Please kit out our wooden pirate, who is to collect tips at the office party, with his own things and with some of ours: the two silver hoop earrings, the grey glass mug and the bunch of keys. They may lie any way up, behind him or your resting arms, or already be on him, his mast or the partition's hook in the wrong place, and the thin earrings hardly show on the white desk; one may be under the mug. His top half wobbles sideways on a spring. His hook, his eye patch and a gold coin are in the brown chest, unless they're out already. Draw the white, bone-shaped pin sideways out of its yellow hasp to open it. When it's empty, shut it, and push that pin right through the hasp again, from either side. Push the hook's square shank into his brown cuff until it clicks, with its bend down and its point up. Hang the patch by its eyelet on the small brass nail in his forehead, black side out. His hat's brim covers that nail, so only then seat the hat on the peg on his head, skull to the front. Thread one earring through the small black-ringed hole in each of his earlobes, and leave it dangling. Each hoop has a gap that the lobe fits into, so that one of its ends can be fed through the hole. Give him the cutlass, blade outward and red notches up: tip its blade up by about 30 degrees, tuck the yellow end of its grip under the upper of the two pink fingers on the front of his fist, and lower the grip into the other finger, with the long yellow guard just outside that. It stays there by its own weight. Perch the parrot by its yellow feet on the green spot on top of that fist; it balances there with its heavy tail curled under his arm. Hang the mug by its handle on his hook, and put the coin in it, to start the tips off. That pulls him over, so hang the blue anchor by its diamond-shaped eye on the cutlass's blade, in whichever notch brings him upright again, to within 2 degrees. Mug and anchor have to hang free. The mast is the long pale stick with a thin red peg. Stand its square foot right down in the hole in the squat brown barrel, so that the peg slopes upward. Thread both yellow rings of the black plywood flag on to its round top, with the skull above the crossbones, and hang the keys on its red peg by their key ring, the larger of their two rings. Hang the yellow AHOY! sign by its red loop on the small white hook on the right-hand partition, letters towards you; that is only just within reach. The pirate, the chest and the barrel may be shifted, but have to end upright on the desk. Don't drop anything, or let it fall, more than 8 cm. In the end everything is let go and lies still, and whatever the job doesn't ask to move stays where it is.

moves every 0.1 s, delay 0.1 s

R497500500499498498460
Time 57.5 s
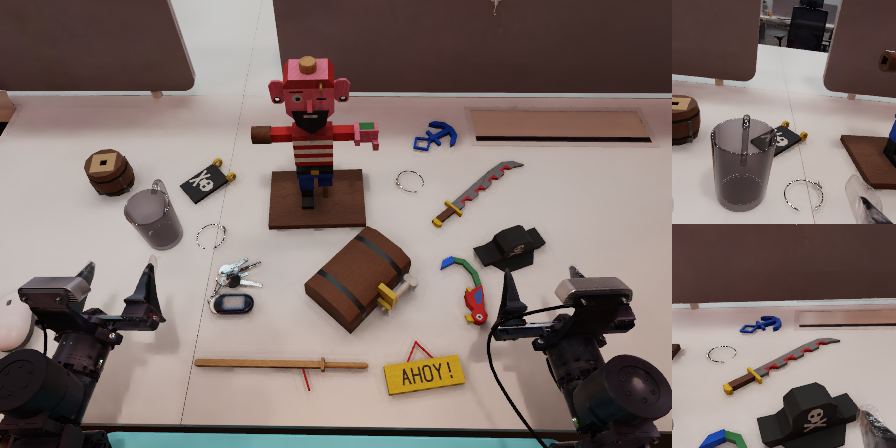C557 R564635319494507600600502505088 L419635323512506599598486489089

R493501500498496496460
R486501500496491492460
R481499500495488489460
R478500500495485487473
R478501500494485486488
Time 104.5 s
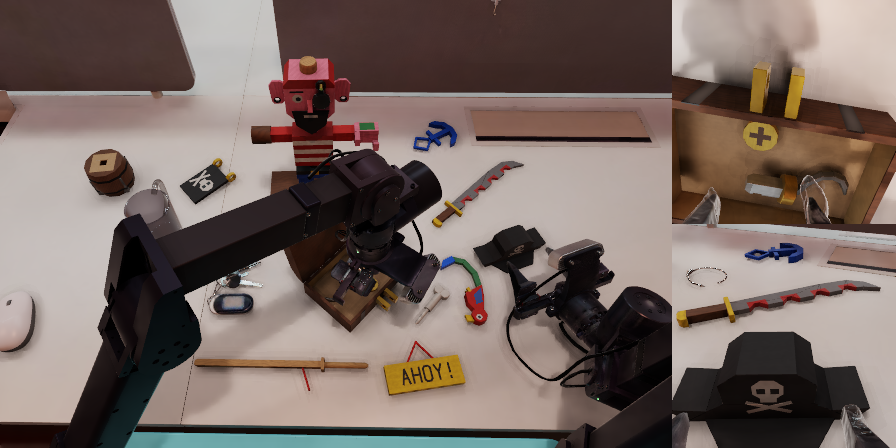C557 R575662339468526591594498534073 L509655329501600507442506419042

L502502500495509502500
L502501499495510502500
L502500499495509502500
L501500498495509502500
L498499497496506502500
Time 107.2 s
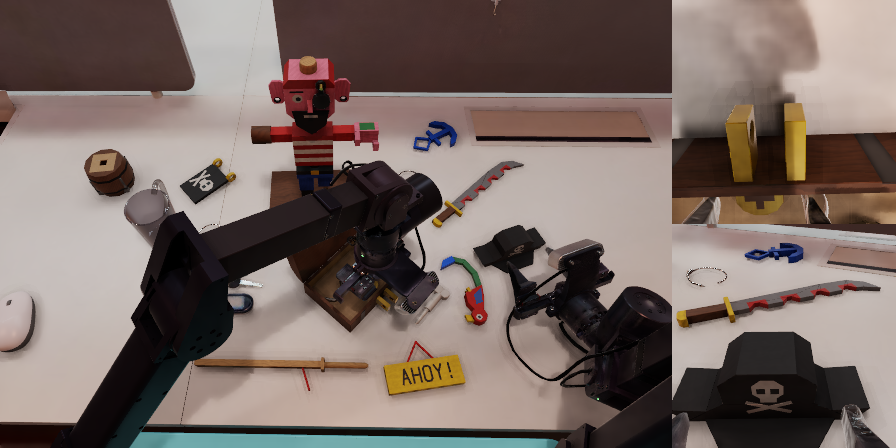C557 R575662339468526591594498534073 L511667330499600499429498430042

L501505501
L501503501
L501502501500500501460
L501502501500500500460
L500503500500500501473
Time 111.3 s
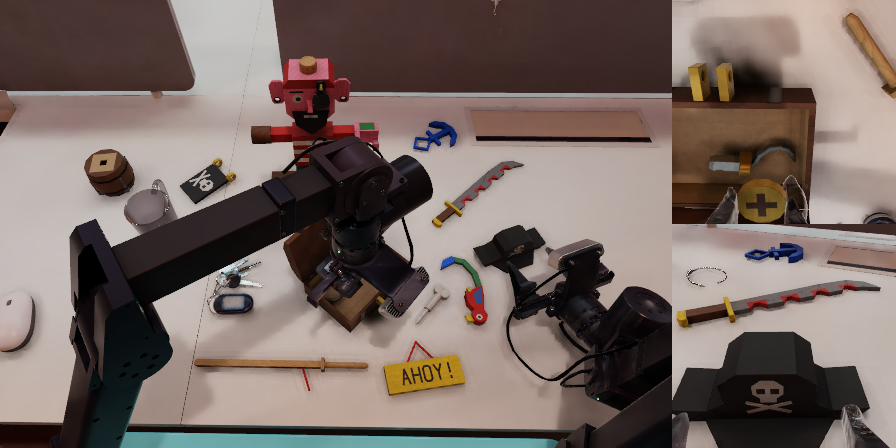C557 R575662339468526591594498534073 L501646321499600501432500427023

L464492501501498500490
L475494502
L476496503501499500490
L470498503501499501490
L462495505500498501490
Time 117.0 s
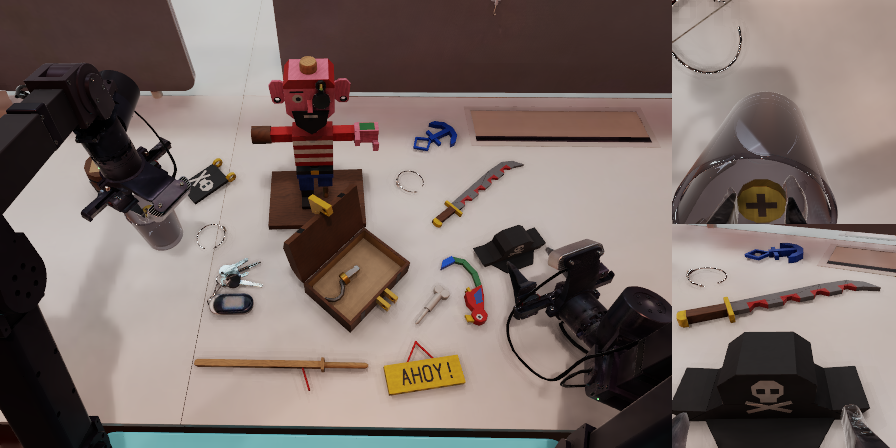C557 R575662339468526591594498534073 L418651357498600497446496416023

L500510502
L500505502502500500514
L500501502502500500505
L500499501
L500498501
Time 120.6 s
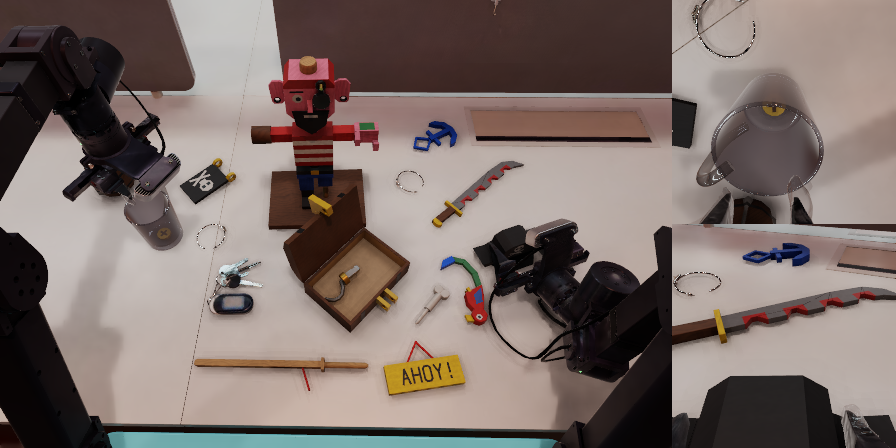C557 R570666350466526591594499535060 L418638357498600499446498416028

R501499501500501500460
R500499500500501500460
R500500500500501500460
R500500500500500500460
R500493500
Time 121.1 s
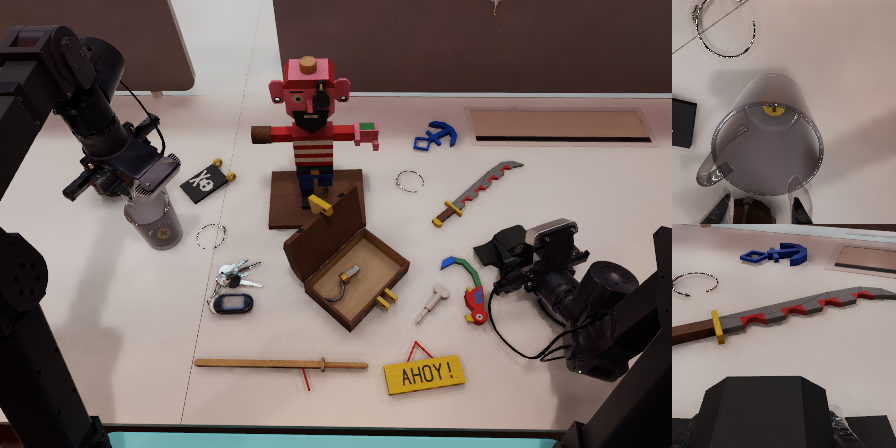C557 R571665350467526591594499534056 L418638357498600499446498416028

R500487500
R500479499
R500476499
R499480499
R499486499
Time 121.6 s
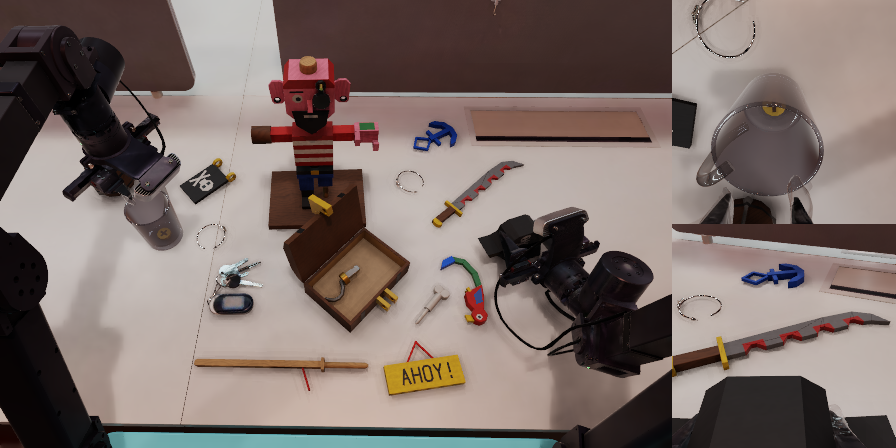C557 R571657350468525591594498534056 L418638357498600499446498416028

R499495499
R499498500
hold
hold
hold
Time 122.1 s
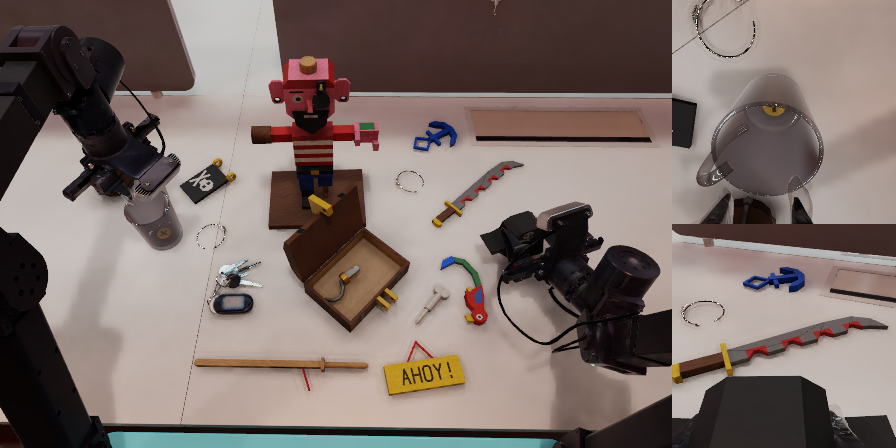C557 R571654350468526591594499534056 L418638357498600499446498416028

hold
hold
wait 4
R495492501
R490484502
R479472503499501500490
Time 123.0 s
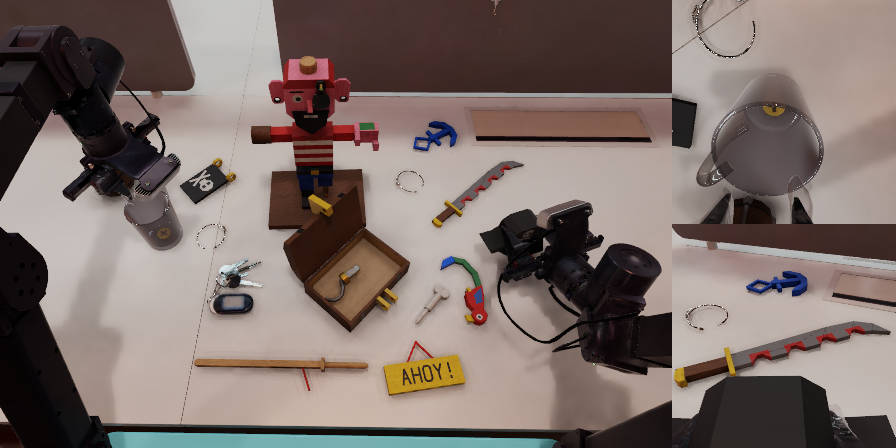C557 R568651350466525591594498535056 L418638357498600499446498416028

R472465502497502501490
R467460502495502501490
R466461501493504501490
R465463501493505501490
R466464501493506500490
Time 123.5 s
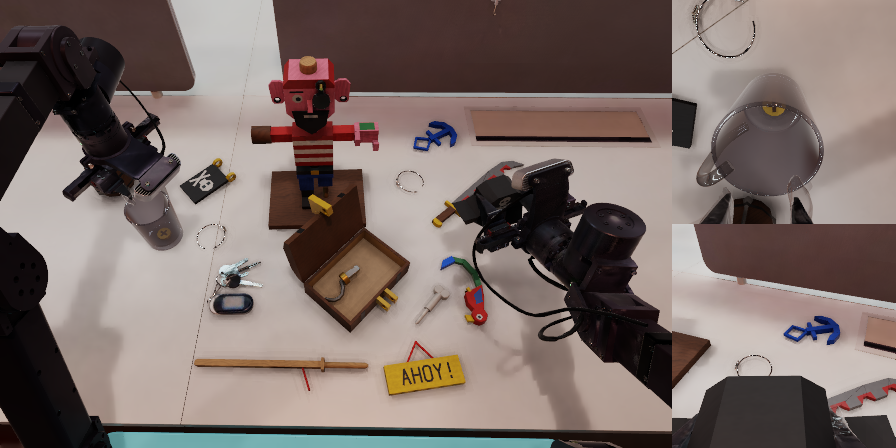C557 R553631351466527590593499536056 L418638357498600499446498416028

R473471502494507500490
R481477503495507499490
R485483503496506499490
R486483503497505499490
R478475506498506499490
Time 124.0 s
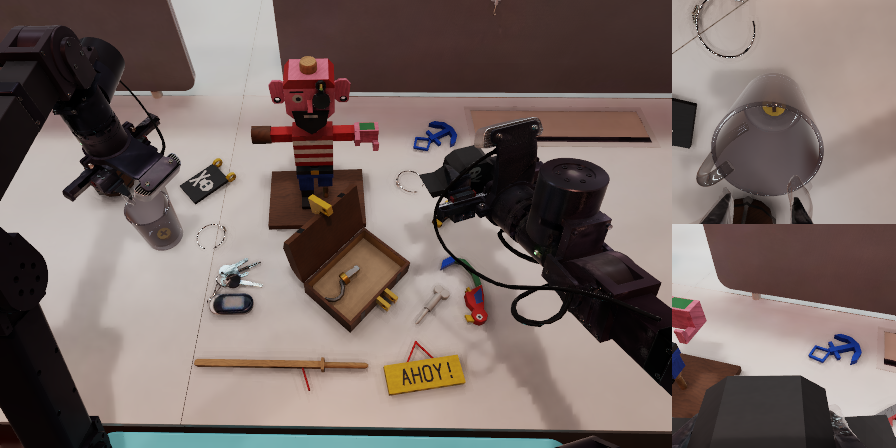C557 R539617352470532590595501531056 L418638357498600499446498416028

R470466508498508499490
R464460510499509499490
R464461511499510498490
R464464513500510498490
R463465515500510498490
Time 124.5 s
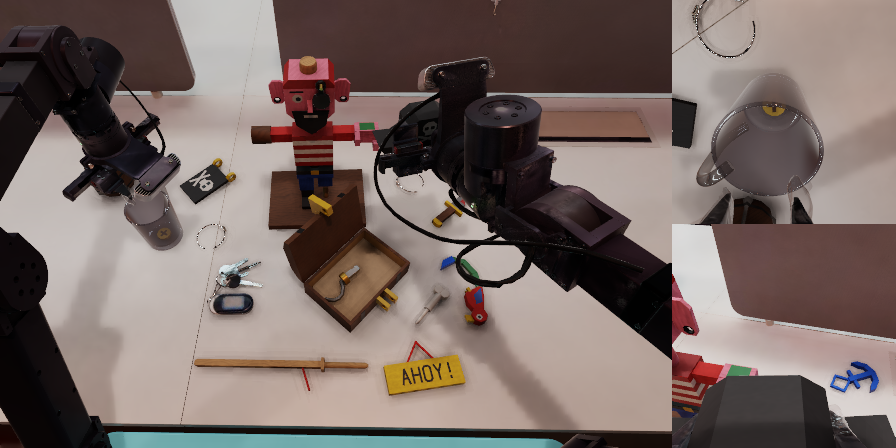C557 R521599357478533592597500524056 L418638357498600499446498416028

R461468517501511499490
R460470519502511499490
R466478518502509499490
R473483517502508499490
R486491511502506499490
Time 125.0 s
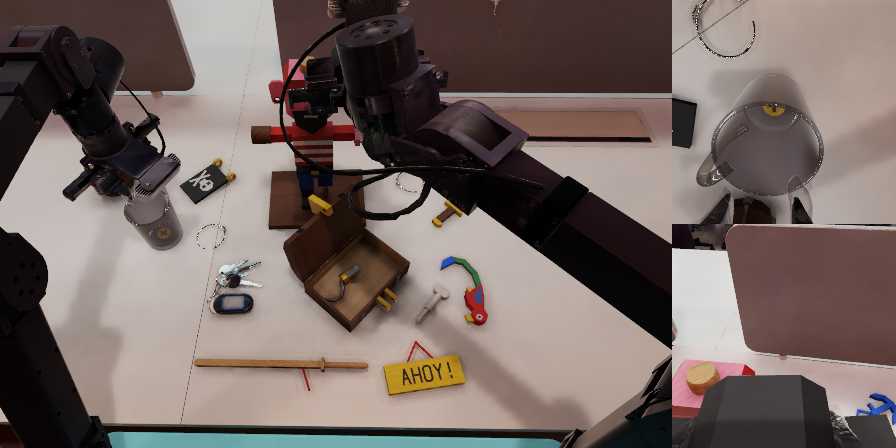C557 R498583366489530595599498513056 L418638357498600499446498416028

R492495509502505500490
R491494510502505500490
R486494514502505500490
R487497514502504500490
R490499513501504500490
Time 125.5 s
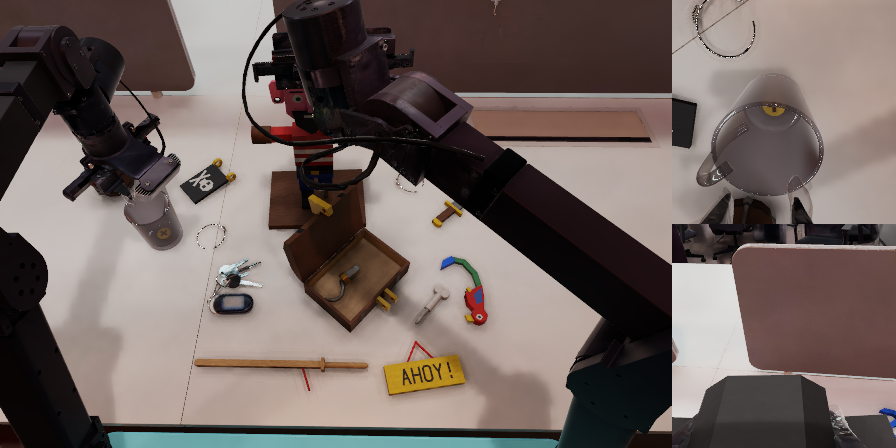C557 R492581371492528596600498509056 L418638357498600499446498416028

R492498510501504500490
R494498507502504500490
R497499504501503500490
R499499505501503500490
R499498505501503500490
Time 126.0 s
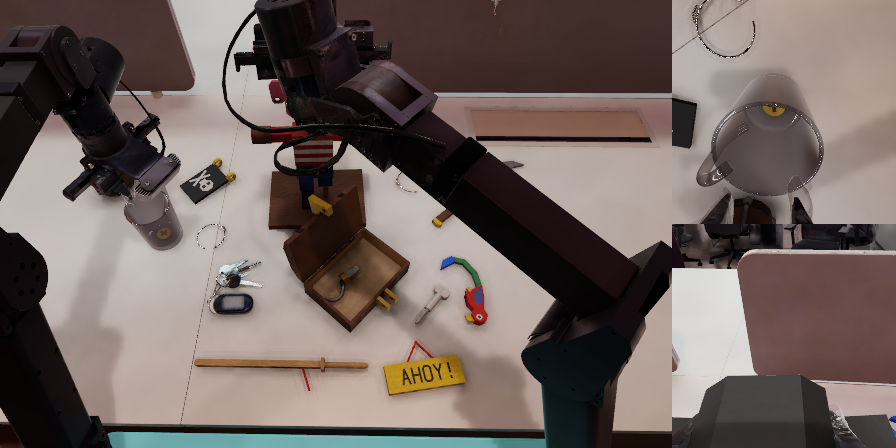C557 R487581375494526596600499507056 L418638357498600499446498416028

R498500506501503500490
R498501506501503500490
R498501506501503500490
R500500504501503500490
R502500502
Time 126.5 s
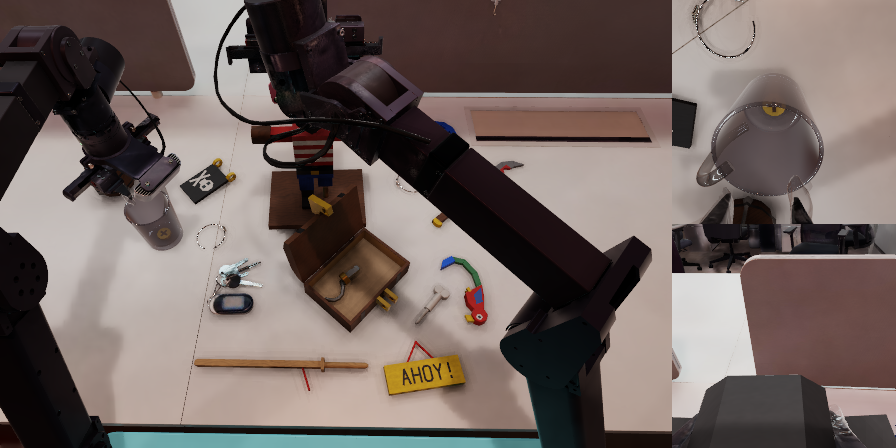C557 R485581378495525597600500506056 L418638357498600499446498416028

R504499500
R504499500
R503499500
R502499500
hold
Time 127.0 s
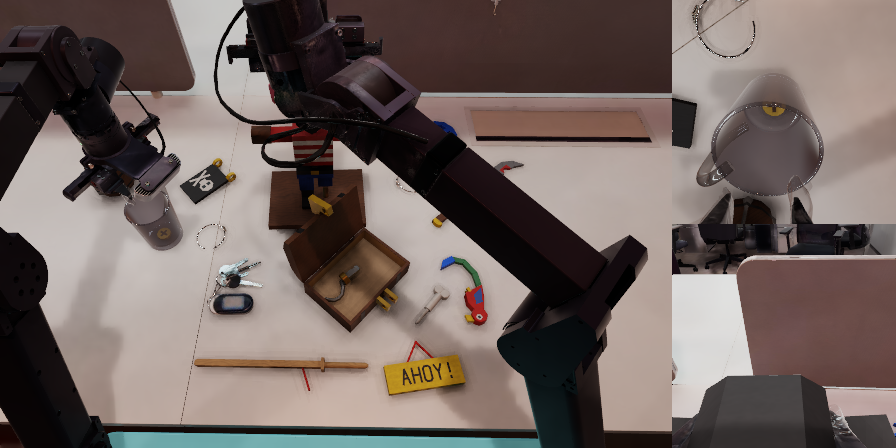C557 R486581378496525597600499504056 L418638357498600499446498416028

hold
hold
R500504500
R499508501
R499510501
